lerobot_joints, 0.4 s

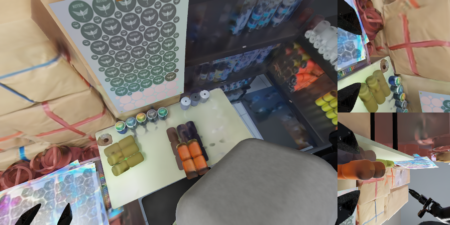R joints -20 -71 105 -101 64 14 -63, 135 -152 80, 43 90 -1, 1 1 100, 73. L joints 32 8 61 -141 2 46 -76, 276 443 229, 77 -31 -56, -38 -92 -2, 92. Camera 161 70 866, 39 -17 -91, -40 -92 0
{"right_j1.pos": -19.8, "right_j2.pos": -71.4, "right_j3.pos": 105.4, "right_j4.pos": -101.5, "right_j5.pos": 63.6, "right_j6.pos": 13.7, "right_j7.pos": -63.0, "right_grip.pos": 79, "left_j1.pos": 31.6, "left_j2.pos": 8.0, "left_j3.pos": 61.0, "left_j4.pos": -141.1, "left_j5.pos": 1.5, "left_j6.pos": 45.6, "left_j7.pos": -76.5, "left_grip.pos": 100}

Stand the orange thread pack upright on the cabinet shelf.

{"right_j1.pos": -15.0, "right_j2.pos": -69.5, "right_j3.pos": 98.9, "right_j4.pos": -99.9, "right_j5.pos": 64.7, "right_j6.pos": 12.4, "right_j7.pos": -61.7, "right_grip.pos": 79, "left_j1.pos": 31.6, "left_j2.pos": 8.0, "left_j3.pos": 61.0, "left_j4.pos": -141.1, "left_j5.pos": 1.5, "left_j6.pos": 45.6, "left_j7.pos": -76.5, "left_grip.pos": 100}
